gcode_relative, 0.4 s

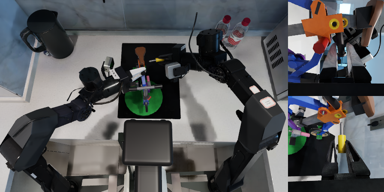R 419 -92 321, 37 81 -46, 67 11 74, 12. L 375 -16 321, 42 -90 -5, 7 -2 100, 12. Camera 74 -20 929, 32 0 -95, -4 -100 -1

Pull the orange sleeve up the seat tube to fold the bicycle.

T1 G91 G1 X0.0 Y0.0 Z0.0 A0.0 B0.0 C0.0 S0.0
T2 G91 G1 X1.1 Y1.6 Z5.0 A-0.3 B-0.5 C0.2 S0.0
